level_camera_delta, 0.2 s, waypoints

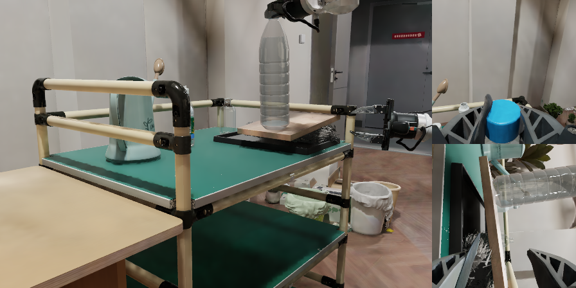R 406 154 1097, -94 -3 33, 5 -100 5, 58. L 157 -148 1099, -47 13 87, 87 -8 48, 24. Camera 262, 0 19 98, 100 0 0

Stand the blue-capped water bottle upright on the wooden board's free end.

L502505498499500499476
